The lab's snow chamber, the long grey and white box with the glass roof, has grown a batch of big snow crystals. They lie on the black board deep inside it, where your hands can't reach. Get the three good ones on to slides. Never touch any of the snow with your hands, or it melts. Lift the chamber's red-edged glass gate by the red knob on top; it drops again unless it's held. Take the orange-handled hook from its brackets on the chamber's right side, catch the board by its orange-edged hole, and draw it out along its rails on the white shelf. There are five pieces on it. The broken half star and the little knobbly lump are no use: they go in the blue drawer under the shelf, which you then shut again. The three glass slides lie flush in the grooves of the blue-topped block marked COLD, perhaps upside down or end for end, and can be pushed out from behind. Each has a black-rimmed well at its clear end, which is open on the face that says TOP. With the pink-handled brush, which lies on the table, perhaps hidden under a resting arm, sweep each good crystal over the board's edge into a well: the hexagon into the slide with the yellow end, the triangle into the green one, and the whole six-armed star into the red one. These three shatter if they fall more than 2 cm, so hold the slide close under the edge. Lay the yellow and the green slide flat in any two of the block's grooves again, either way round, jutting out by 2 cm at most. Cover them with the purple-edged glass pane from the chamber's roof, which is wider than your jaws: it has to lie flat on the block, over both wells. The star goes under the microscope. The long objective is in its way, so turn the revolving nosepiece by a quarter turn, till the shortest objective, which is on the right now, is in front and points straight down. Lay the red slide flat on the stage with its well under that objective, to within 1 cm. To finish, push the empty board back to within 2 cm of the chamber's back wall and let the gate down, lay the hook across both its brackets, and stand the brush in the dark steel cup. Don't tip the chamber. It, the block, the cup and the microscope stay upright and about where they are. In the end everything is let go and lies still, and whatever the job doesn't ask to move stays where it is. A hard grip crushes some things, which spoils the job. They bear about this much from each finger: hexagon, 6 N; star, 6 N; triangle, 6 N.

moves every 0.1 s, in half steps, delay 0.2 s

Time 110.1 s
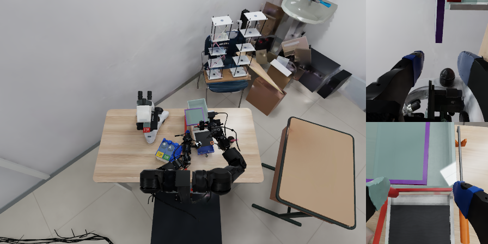C562 R532783396481566573598511516057e566755309 L500796390507501600500600499036e457772310

R513576386504498498482
R512588387502498494474
R509590391502500494482
R502594393501502493477
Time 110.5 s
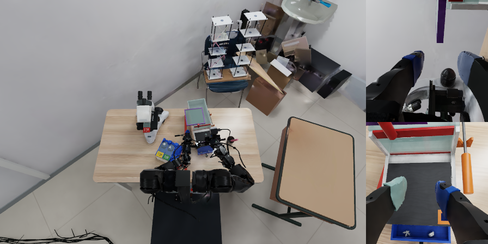C562 R535796375481560577598508518023e572756289 L501795390508500600499600500036e457771311

R500598396501502493485
R494602397498502493500
R490602396496502495500
R488580417498504496500
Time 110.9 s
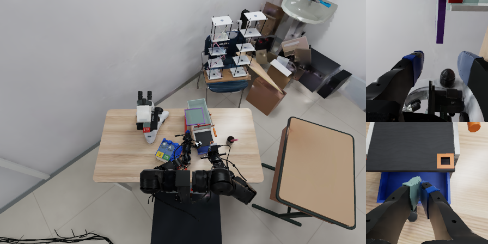C562 R536812357486557581599501516000e570756277 L501795390508500600500600500036e457771312

R489564436495504496500
R492534468
R494512488
R496502499e492502494
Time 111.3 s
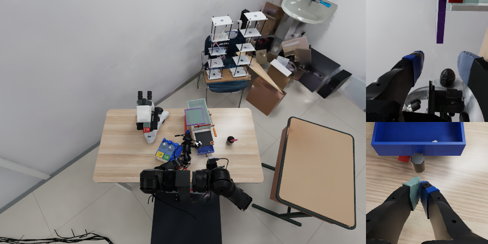C562 R535824345489559580599499514000e566758271 L501795390508500600500600500036e457771312

R496500499e492502494
hold
hold
hold
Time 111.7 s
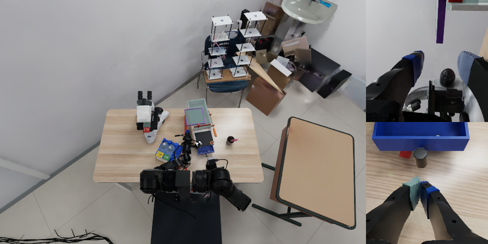C562 R535824345489558580599499514000e564759270 L501796390508500600500600500036e457771312

hold
R496514515 L500500513
R494526534 L500500526
R495518549 L501500544
R491506554 L504498556
R490500555 L501496557
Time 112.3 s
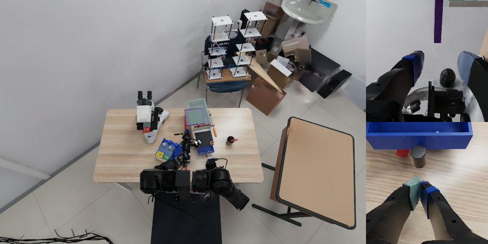C562 R535828349490560580599499514000e563761273 L500796395508500600499600500036e459770315

R490498555 L500498548
R490494555 L502500527500500500486
R489494553 L503500510500500500486
R491494541 L503502500498500499469
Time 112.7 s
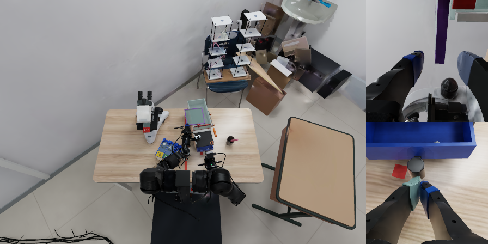C562 R534829358490560580599499514000e560765279 L500796404508499600499600501031e464767320

R494494531 L506500499498500499477
R496496522 L506500499498500499490
R494498521 L506500499498500499492
R497488500 L504488498498500499492
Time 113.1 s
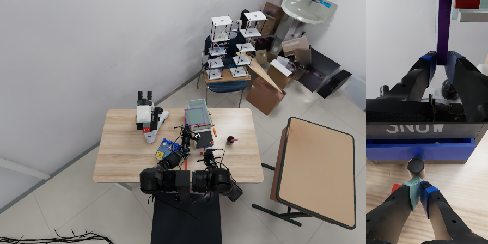C562 R533829364490559580599499514000e559766282 L500796404507499600499600501009e464766320

R499474482 L504476498500500500492
R512448471509498502514 L504464498
R529436462512500501508 L500462500
R555414492526502502521 L484460488
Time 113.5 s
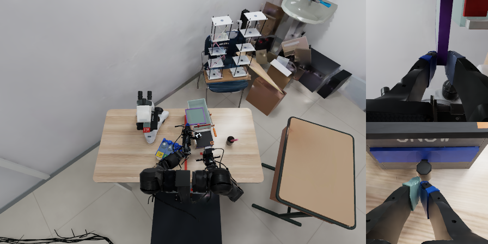C562 R531824362487557581599501515003e561764281 L500793404507502600499600498009e461767319

R565402520536500505515 L470462474
R572420564542500505525 L450466451499500492492
R566440592545500504517e490518533 L445462434495498486492
R552472589534502501509e474532546 L446468425494496485492
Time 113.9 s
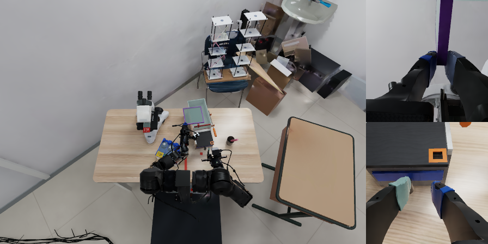C562 R542807365485537592599501516030e567759277 L494787399506502600499600498009e451769315

R538488578527504501500 L445476424493494487492
R517498543514502501500 L442492425491494493492
R505498519506502499500 L442502425492494497492
R495498504 L441512426493494499492
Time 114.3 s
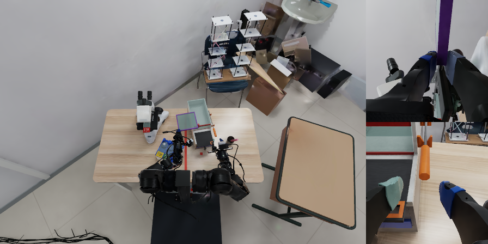C562 R551804379487519597599499514039e565762283 L483784384503509600506599491009e436769305

L441516426494494501492
L441524429495494504492
L443528430495496504492
L444534431498496503492
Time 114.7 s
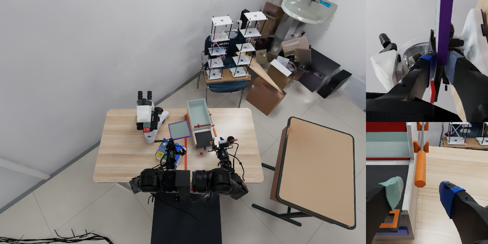C562 R550804379486519597599499514039e564763284 L470789370498515599505599485009e426766295

L444536431498494503492
L444544431499494504492
L443546433501494506492
L455540447499494504492
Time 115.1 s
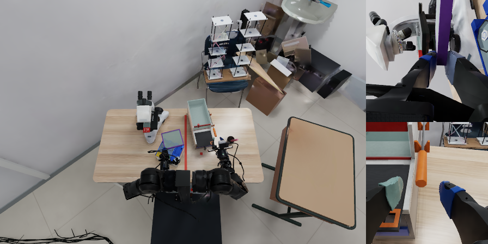C562 R550804379486519597599499514039e564763284 L459796357494516599504599484009e420761287

L465530460e502494468
L485512481e503498477
L491502493
L500494503
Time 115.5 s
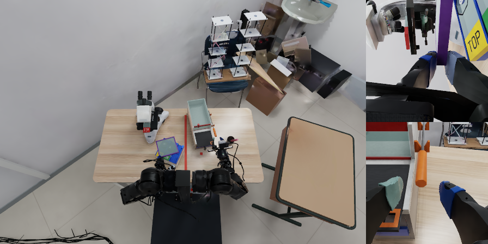C562 R550804379486519597599499514039e564763284 L451803348491518598501598482009e419759282

L503494502
L503494502
L503494502
L502496501
hold
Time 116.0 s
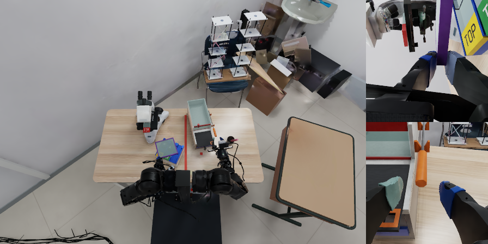C562 R550804379486519597599499514039e564763284 L451803348491517598501598483009e419759281

hold
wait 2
R500502510 L494512505502506501492
R498506519 L487524507502510501492
R495506536 L482530506499510504492
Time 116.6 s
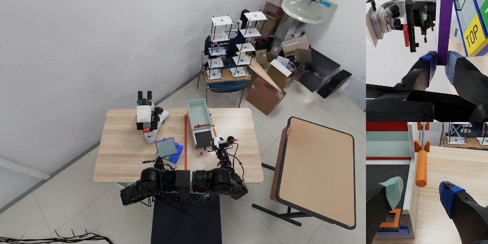C562 R550804380487519597599499514039e563764286 L452803349493516599503599484009e420759279

R489508547 L480528500498504503492
R489508553 L487524497
R489508553 L488520499
R493506545 L494512498499498502514
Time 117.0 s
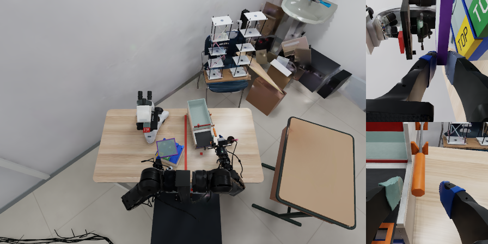C562 R549807387487520597599499514039e560765291 L450807350499516599500599484009e423760274

R492502537 L496508499497498500511
R495500519502500501484 L496506499497500500528
R497496508502500501484 L496506499497500500520e510502487
R499498502500500500467 L496506499497500500531e514502485
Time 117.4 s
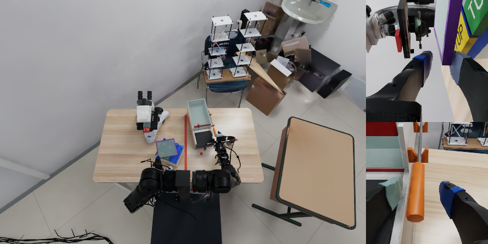C562 R549808394487519597599499513033e557767298 L450808350499515599500599485027e426761272

R499500502499500502475 L497506498497498500521
R502500501500500500486 L497508498498498503530
R502498501500500500487 L497508498496498502521
R500480500500500500487 L498506499497500500512
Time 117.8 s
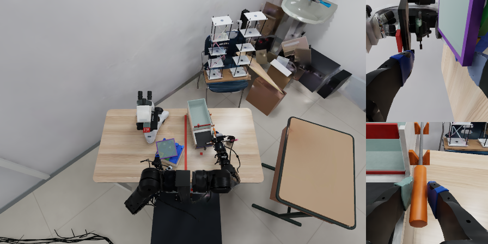C562 R548808394487519597599499514014e557767298 L450808351499514599500599486065e427761271

R500462500
R500448500 L500502480
R507446501 L500502457e543492442
R513456477 L502494446
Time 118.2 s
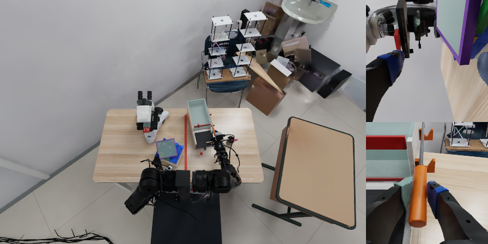C562 R546803394486520597599499515014e559766296 L450808350499515599500599485077e429761268

R516464454 L493486447498494499500
R523478412 L508462473496498492500
R524478384 L522448492491498483500
R523490369e531450392 L556442523485504463492
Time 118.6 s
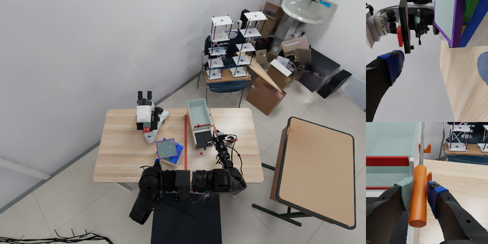C562 R549795386486518597599500514014e565762286 L451806341498518598502598482077e436758258

R519502365e520444399 L579448541478506450492
R518508362 L596450559479508443488
R516510363 L594454568481508442492
R502512367 L594460575483506444489
